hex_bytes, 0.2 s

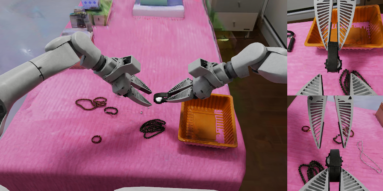R 90 657 683, -73 65 19, 7 -20 98, 18. L 6 657 681, 63 76 13, -2 19 -98, 48. Camera 805, -1 69 73, 100 2 0

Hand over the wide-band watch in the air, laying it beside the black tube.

74A91476F6F97E090DE437FF7FB79680080080094F
